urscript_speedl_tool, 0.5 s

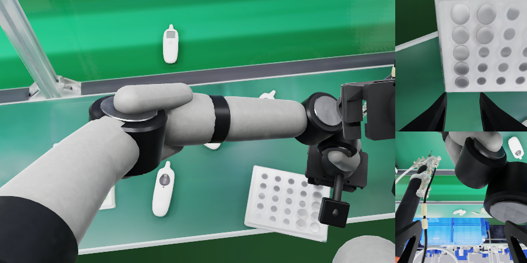R 237 498 292, -7 83 56, -99 0 -12, 89. L 241 780 285, -1 100 2, -98 -1 21, 35. Camera 860, 0 89 45, 100 0 0

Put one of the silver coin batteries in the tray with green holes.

speedl(in_tool([0.000, 0.000, 0.000, 0.00, 0.00, 0.00]), a=5) # right
rq_move(2) # right
speedl(in_tool([-0.018, 0.003, 0.029, 0.00, -0.03, -0.01]), a=5) # left
rq_move(154) # left
